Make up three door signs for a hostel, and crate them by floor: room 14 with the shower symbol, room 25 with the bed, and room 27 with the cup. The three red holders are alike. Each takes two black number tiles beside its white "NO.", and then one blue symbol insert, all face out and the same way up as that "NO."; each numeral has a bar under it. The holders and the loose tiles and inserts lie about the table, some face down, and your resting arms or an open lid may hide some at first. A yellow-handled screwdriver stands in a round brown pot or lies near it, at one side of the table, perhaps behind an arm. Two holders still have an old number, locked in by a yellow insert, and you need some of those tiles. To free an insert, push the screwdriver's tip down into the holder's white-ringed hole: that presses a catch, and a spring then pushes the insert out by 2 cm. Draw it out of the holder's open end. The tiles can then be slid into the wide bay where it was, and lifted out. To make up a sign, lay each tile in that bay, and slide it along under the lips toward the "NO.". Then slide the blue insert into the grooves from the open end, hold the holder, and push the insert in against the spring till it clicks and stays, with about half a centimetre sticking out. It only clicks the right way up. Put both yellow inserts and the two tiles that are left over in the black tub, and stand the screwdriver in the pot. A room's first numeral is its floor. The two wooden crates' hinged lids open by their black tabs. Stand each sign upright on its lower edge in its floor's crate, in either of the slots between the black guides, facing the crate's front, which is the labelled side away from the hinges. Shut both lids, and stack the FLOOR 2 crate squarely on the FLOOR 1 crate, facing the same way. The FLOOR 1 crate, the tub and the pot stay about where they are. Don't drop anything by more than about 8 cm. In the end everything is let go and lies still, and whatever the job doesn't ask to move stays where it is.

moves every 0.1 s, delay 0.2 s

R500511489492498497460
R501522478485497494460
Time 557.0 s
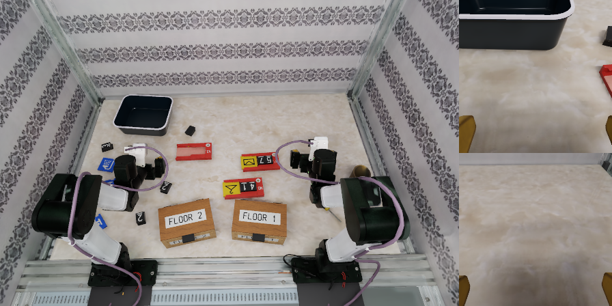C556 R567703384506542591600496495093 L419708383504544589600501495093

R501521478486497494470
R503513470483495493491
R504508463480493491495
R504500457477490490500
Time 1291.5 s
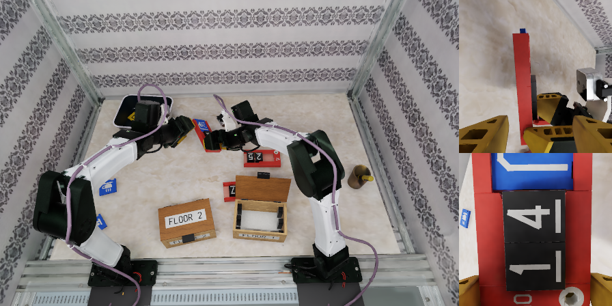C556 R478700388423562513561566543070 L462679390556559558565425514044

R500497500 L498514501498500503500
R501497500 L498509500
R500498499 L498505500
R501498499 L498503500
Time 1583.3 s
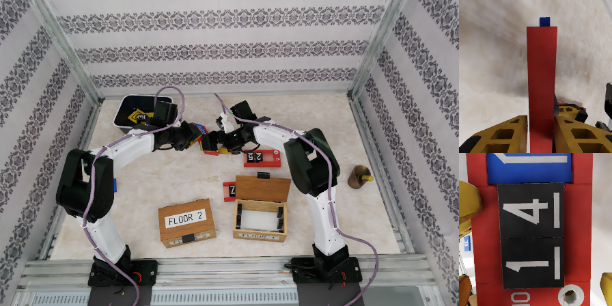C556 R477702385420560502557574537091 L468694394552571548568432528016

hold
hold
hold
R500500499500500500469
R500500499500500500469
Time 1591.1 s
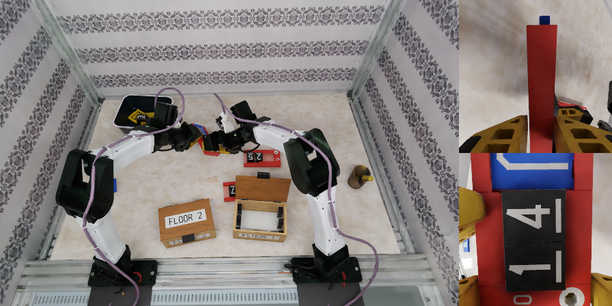C556 R477702385421561503557573537070 L468695394552571548567432528016

hold
hold
R500499500500500500522
R500499500500500500522
R500500500500500500515
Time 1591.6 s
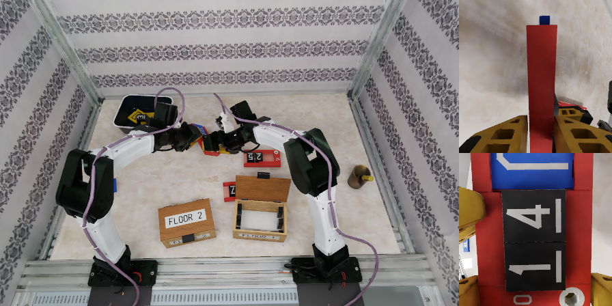C556 R477702385421561503557573537073 L468695394552571548567432528016

R502505497 L501495501
R503508496497500498500 L501492503503500499490
R503509496497500498500 L501492503503500499490
R513505493496500497500 L501492503503500499490
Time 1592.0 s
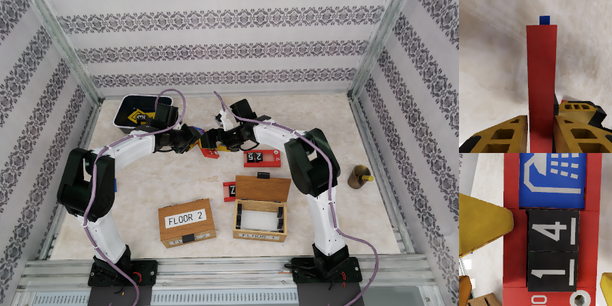C556 R476700386419559504556573539090 L467697393551573546568434531016

R524501490494499496500 L501492503
R534492489494500496500 L497489500
R541486491495501495500 L494487498
R540487491495502495500 L492485496502501499490
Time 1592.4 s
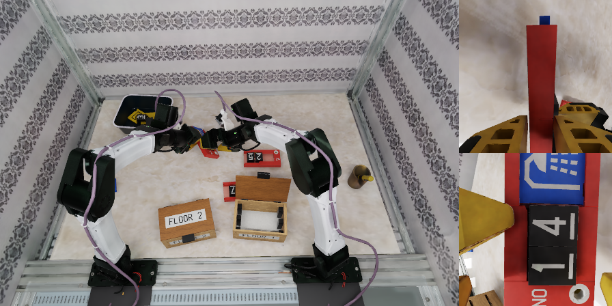C556 R479698386420560503556573539090 L467697393551573546568434531016

R529490492496502495500 L494481499503502499490
R517495493496502495500 L496480501504503498490
R510497495497503495500 L497481504504503498490
R508497499498503495500 L498481504505504498490
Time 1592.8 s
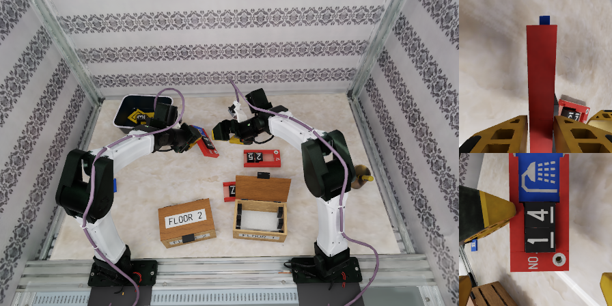C556 R488690387421560508558572538090 L467696393551572547568433530016

R503499500499503496500 L501483503504504498490
R500503501499502496500 L503486502504505498490
R498508500499502496500 L504488502503505498490
R496510500499502496500 L505490502503505498490
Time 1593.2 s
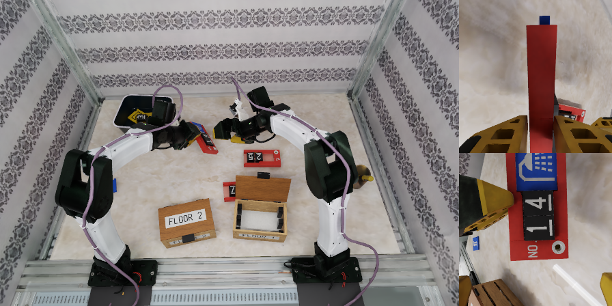C556 R489688387421561508559572537090 L467693395551571549567432529016

R493511499499501496500 L505492502502505498490
R492512500499501497500 L506495502502505498490
R494512501499501497500 L505497501501505498490
R496512503499502497500 L505499500501505499490
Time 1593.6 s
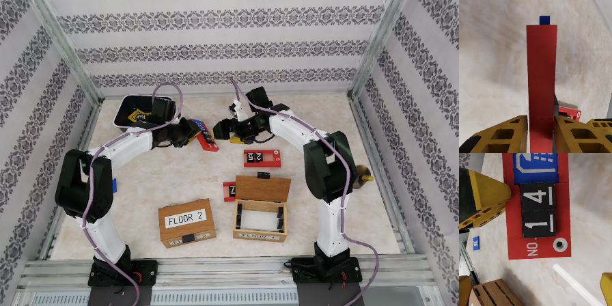C556 R488688386421561507559572537090 L467691397552569550567431527016

R498513504499502496500 L504500500501504499490
R498513504499502496500 L504501499500504499490
R498513504499502496500 L503501500500504499490
R498513503499502496500 L503501500500504499490
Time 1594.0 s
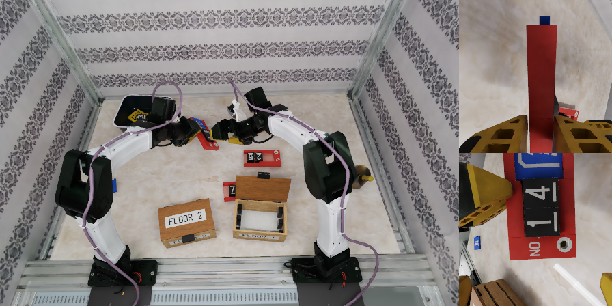C556 R487687386421561507558572537090 L467690397552569550567430526016

R499513503499502497500 L503502499500504499490
R500513503499501497500 L502503499
R500512503 L501503499
R500510502 L499503500
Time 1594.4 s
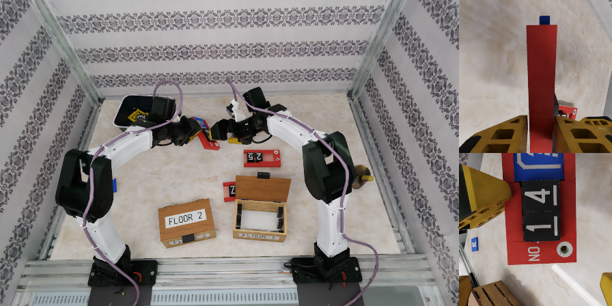C556 R487688386422562508560571537090 L469690397554568549567430523016

R500506500
hold
hold
hold
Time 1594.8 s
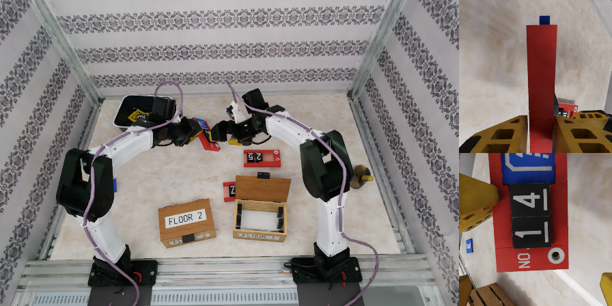C556 R487691387423564508562570536090 L469690396555568548567430523016

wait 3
R493501502501500502500
R487504505503500503500
R483508505502500503500
R483513504
R486515503
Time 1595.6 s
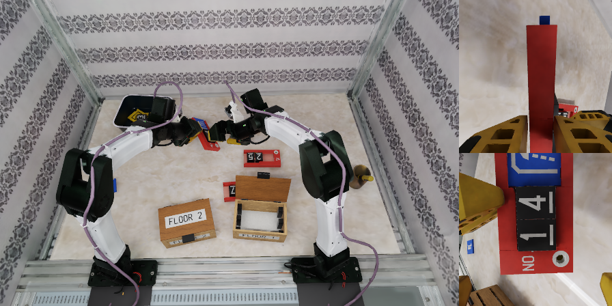C556 R484691387422562509560570538090 L468690397555568548567430523016

R490513503
R494509503
R495508503499501500500
R496510502
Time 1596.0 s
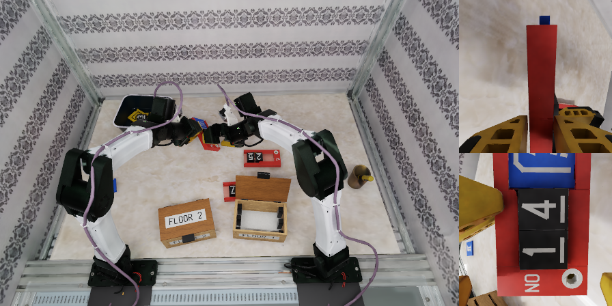C556 R480694387421561508559571539090 L468690397555568548567430523016

R495513501
R494511501
R495509501
R498507502
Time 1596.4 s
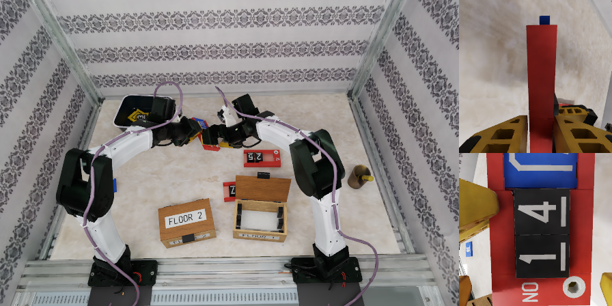C556 R478696387421561507559571538090 L468690397555568548567430523016

R500506503
R501507503
R501507502
R501507502
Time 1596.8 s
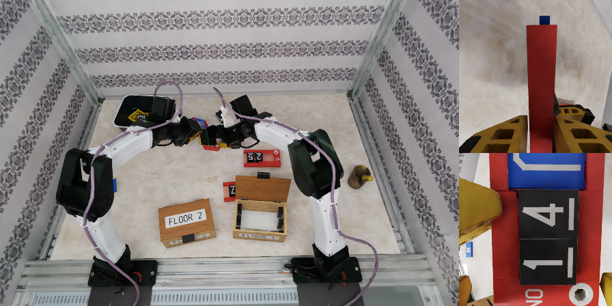C556 R477696387421561508559571539090 L468690397555568548567430523016

R501506502
R501504501
R501503500
R502502499
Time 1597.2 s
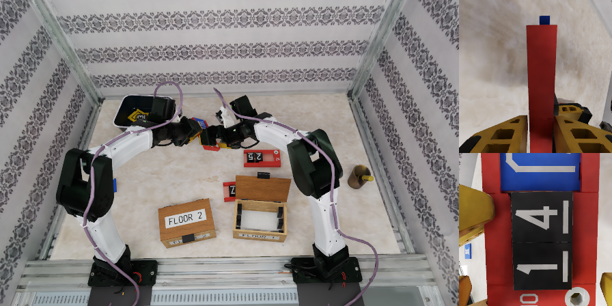C556 R477697388421561508559571538091 L468690397555568548567430523016

R501501499
R501502499
R501502499
R501502499
R501502499
R501502499
R501502499
R501502499
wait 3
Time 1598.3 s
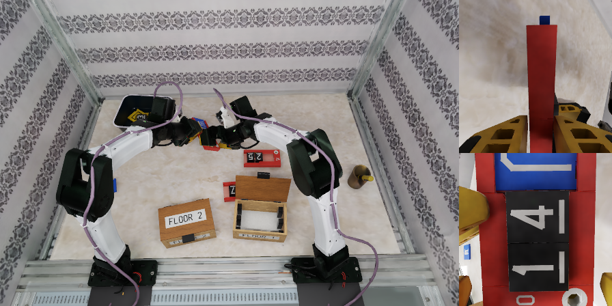C556 R477697387422562508560571537091 L468690397555568548567430523016

R501500500500499500469
R501500500500499500469
R501500500500499500484
R500498499500499500491
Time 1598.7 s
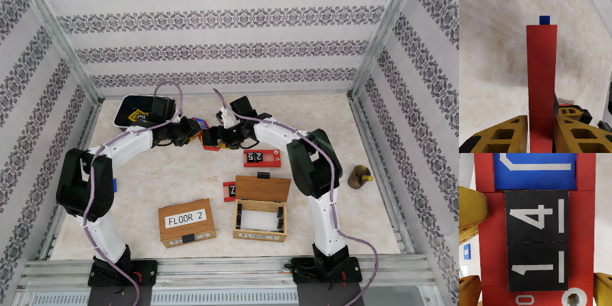C556 R477698388422562508560571537073 L468690397555568548567429523016

R499499499500499500490
R500498499500499500490
R500498499
hold
R499498499 L500500500500500500522
R500499499 L500500500500500500522
R500498499 L500500500500500500517
